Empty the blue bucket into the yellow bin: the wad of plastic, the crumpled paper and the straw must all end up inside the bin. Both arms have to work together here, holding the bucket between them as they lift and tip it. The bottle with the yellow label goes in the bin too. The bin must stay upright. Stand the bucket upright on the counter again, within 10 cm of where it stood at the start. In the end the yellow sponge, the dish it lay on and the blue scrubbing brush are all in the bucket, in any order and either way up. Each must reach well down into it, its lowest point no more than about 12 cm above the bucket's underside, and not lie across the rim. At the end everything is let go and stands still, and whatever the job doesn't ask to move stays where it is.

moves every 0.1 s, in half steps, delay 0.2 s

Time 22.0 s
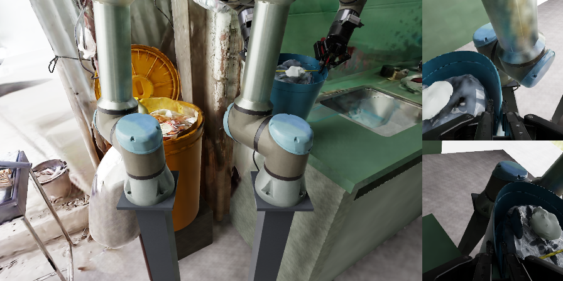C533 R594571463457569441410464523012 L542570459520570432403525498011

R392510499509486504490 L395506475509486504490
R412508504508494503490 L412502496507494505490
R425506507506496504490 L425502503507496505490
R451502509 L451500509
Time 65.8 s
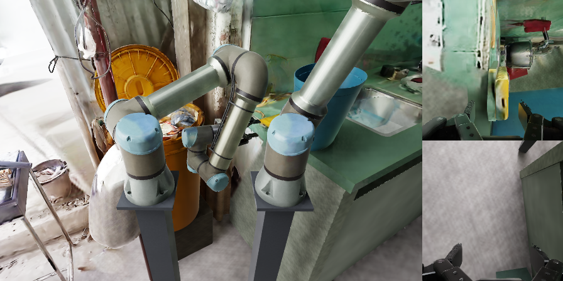C533 R715565356508600503467500595087 L552636482592509539508400503061

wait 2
L505498502
L512498505
L526498511
L538496517
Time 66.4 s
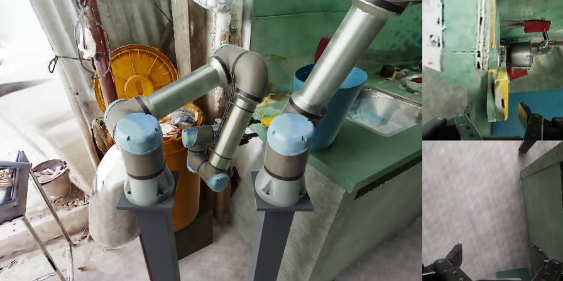C533 R715565356508600503467500595087 L552636482592509539508400504061

L546496519
L549498520
L542500517
L537500515
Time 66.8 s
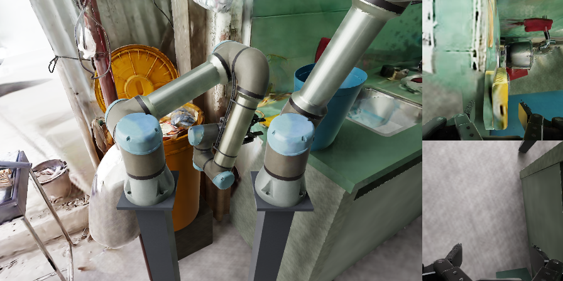C533 R715565356508600503467500595087 L559636485592509539508400503061

L525500510
L520498508
L513498504
L509498504
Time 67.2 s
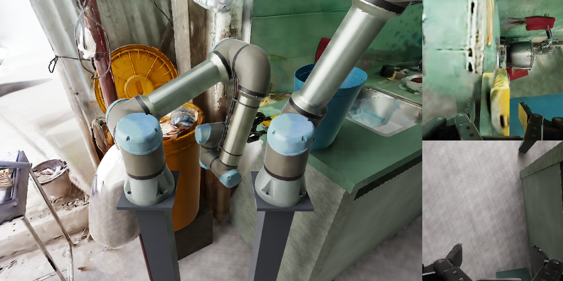C533 R715565356508600503467500595087 L565636487592509539508400503061

L505500502500500500460
L503500501500500500460
L502500499500500500460
L502500499500500500460
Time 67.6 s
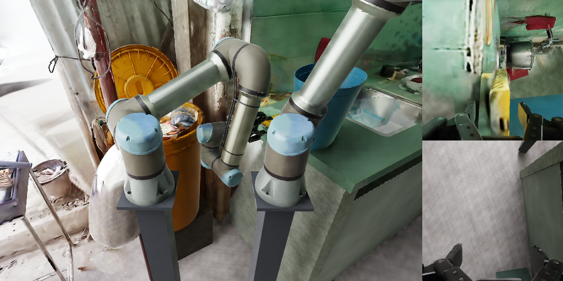C533 R715565356508600503467500595087 L566636488592509539508400503052

L502500499500500500469
L500500500500500500473
L500500500500500500473
L500500500500500500473
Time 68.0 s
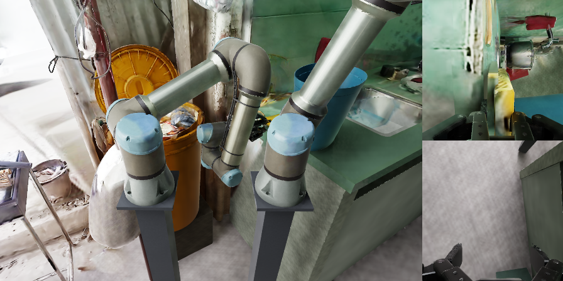C533 R715565356508600503467500595087 L566636488592509539508400503026

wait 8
L498494501
L496490502
L494472505
L490460507
L482432514503504505490
L478414518505508509490
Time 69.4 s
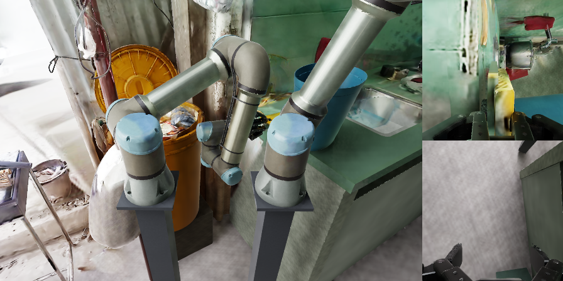C533 R715565356508600503467500595087 L566633488592509539508400503026

L473384525508512516490
L472368528509514518490
L472354528511514521490
L475352526511514521490
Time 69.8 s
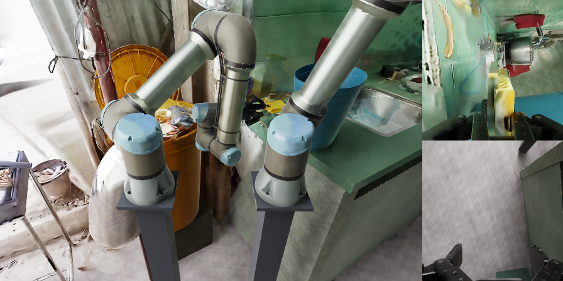C533 R715565356508600503467500595087 L562616492593514535515401500026

L484350522511514521490
L489350519511516521490
L497352513510516524490
L502356508510518524490
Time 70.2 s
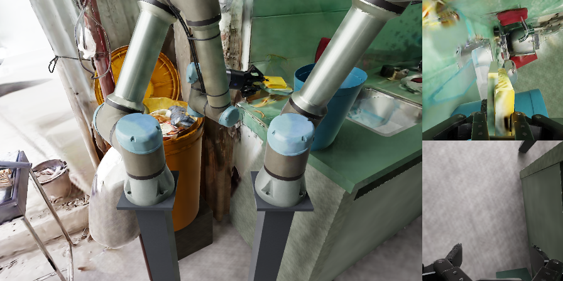C533 R715565356508600503467500595087 L558590496593525527528404492026

L512362501508520525490
L519366497508522525490
L529370487507526528490
L536374482507528528490
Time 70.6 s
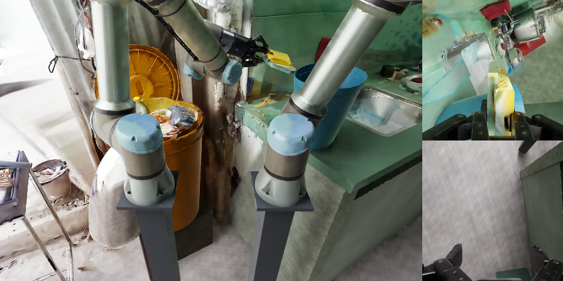C533 R715565356508600503467500595087 L559564498591538518541411482026

L549382473507532530490
L555388467507534532490
L568400456508540537490
L575408453508542537490
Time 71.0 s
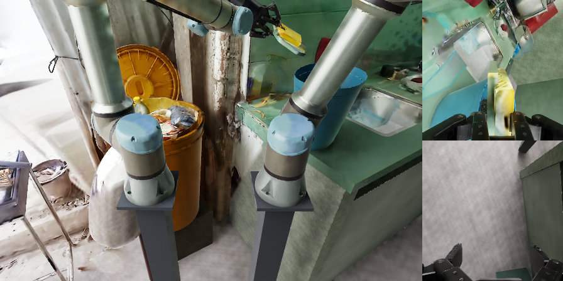C533 R715565356508600503468500595087 L566542494584554504553421470026

L590432443507546539490
L594450438508548541490
L599480431507552544490
L599494431508554543490
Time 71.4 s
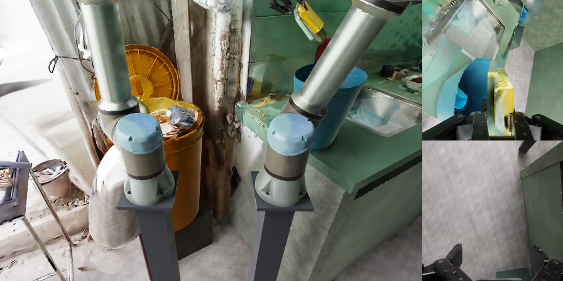C533 R715565356508600503468500595087 L580527485567573487559436452026

L599538431507556544490
L599562434509558545490
L572606452507548539490
L549628468507540532490
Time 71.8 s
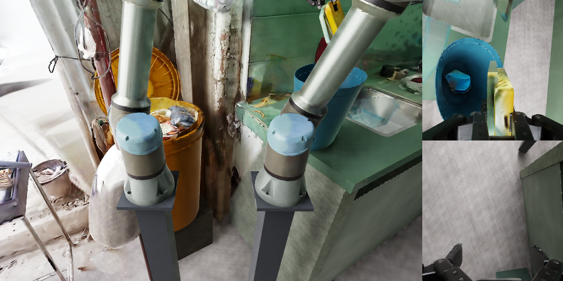C533 R715565356508600503468500595087 L598528472538588472554455429026

L516650487505520518490
L508654494502510508490
L500658500
L500650500
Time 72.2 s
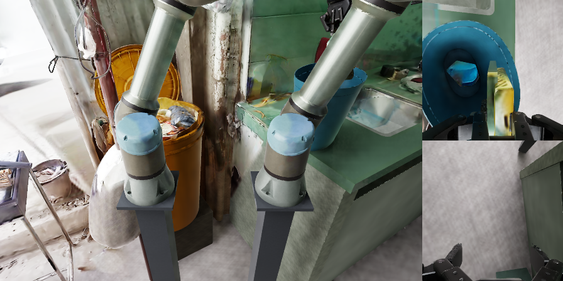C533 R715565356508600503468500595087 L606551467515594470544467417026

L498642501
L498632501
L500610500
L500592500
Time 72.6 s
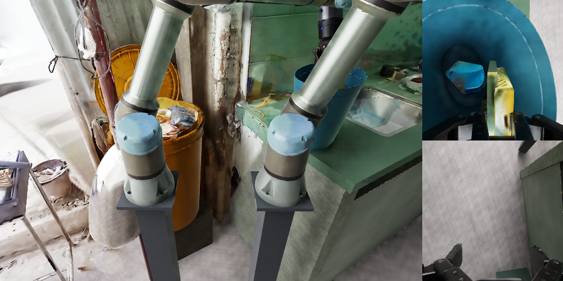C533 R715565356508600503468500595087 L606577467515594470544466417026

L500566500
L500556500
L500542500
L500536500
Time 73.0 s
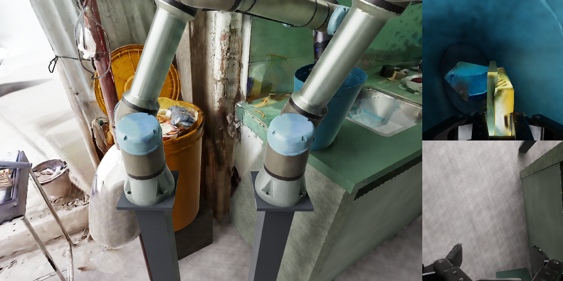C533 R715565356508600503468500595087 L606592467515594470544466417026

L500524500
L500518500
L500512500
L500508500
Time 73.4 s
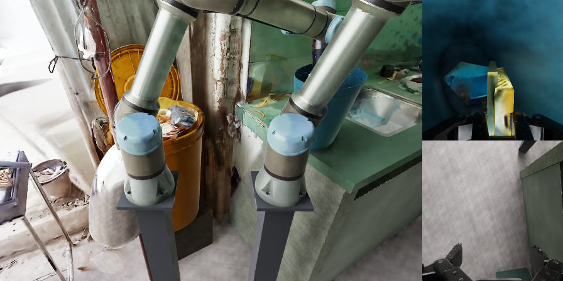C533 R715565356508600503468500595087 L606597467515594470544466417026

L500504500
L500504500
L498504501
hold
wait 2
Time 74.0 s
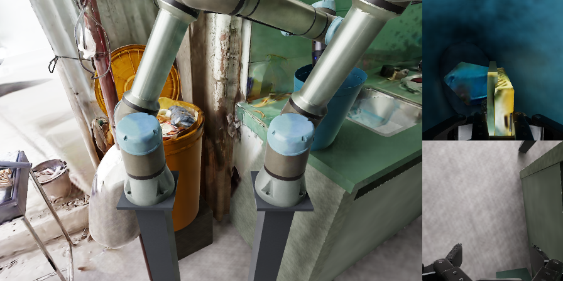C533 R715565356508600503468500595087 L606598467515594470544466417026

hold
L500500500500500500523
L500500500500500500523
L500500500500500500523
L500500500500500500516
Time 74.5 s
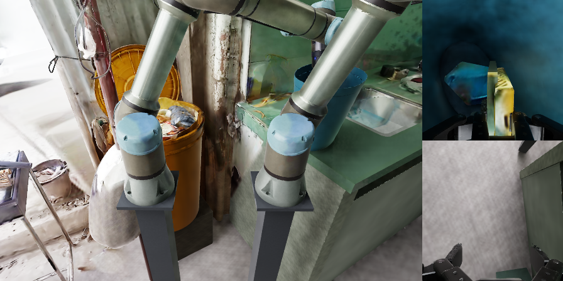C533 R715565356508600503468500595087 L606599467515594470544466417029

hold
hold
hold
hold
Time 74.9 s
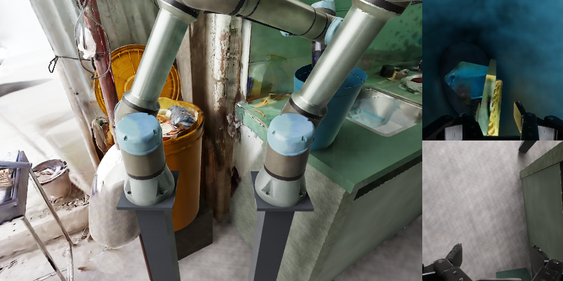C533 R715565356508600503468500595087 L606599467515594470544466417049

hold
hold
hold
hold
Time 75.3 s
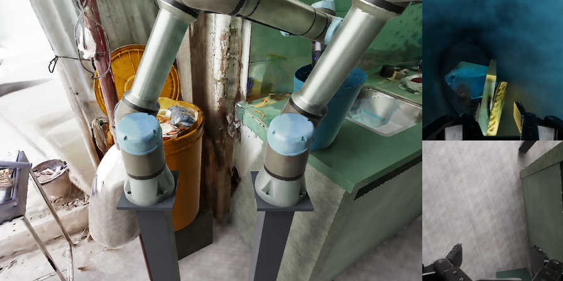C533 R715565356508600503468500595087 L606599467515594470544466417049

L500496500
L500494500
L500482500
L501470502
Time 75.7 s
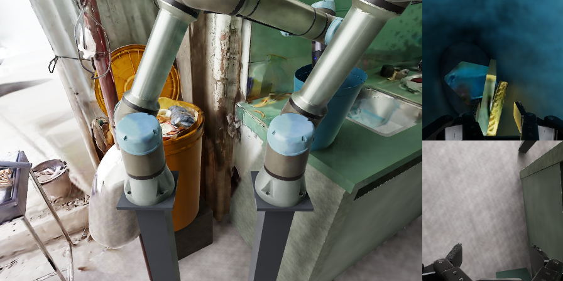C533 R715565356508600503468500595087 L606599467515594470544466417049

L499448503
L498434505
L496408509
L493392513
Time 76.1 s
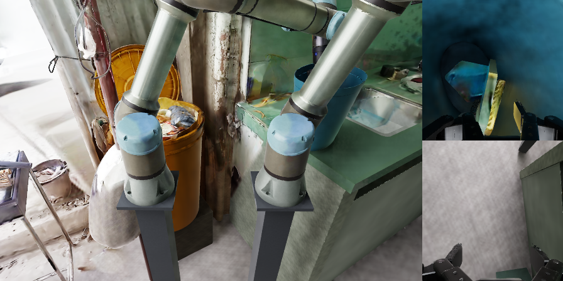C533 R715565356508600503468500595087 L606593467514594470544466417049

L487382518
L482382523
L480392526
L481402523
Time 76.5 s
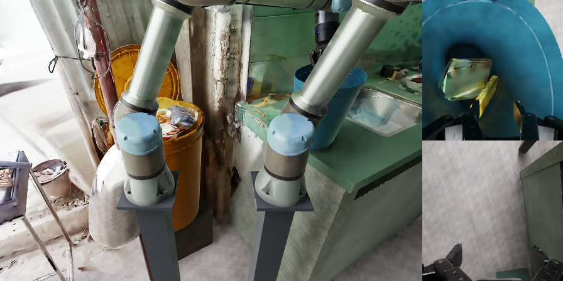C533 R715565356508600503468500595087 L604575469514594470544466417049

L486430516
L492450511
L496476505
L499486503
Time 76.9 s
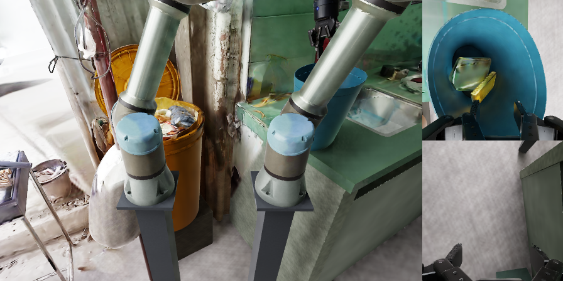C533 R715565356508600503468500595087 L601560473515594470544466417049

hold
hold
hold
hold
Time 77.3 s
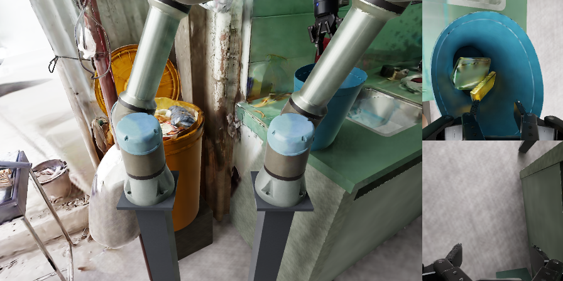C533 R715565356508600503468500595087 L601558474515594470544466417049

hold
hold
hold
hold
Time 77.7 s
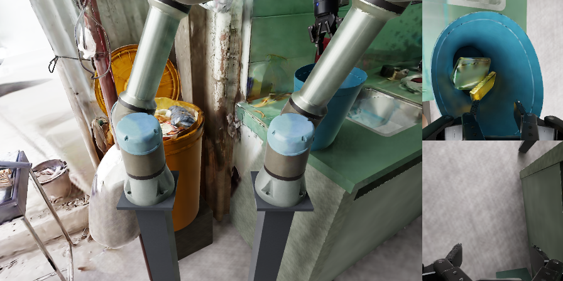C533 R715565356508600503468500595087 L601557474515594470544466417049

hold
hold
hold
hold
